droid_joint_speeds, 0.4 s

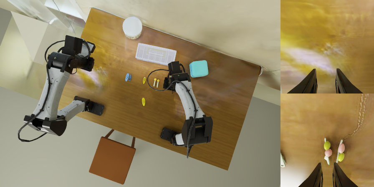R joints 27 109 73 -58 0 19, 290 -147 37, -5 -2 -100, 14 -99 1, 17. L joints 6 72 67 -71 2 6, 247 320 175, 24 0 -97, 0 -100 0, 28. Camera 157 -3 942, 3 2 -100, 34 -94 -1

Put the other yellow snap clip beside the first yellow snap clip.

[0.33, -0.15, -0.11, -0.04, 0.00, 0.17, 0.79, 0.00, 0.00, 0.00, 0.00, 0.00, 0.00, 0.71]
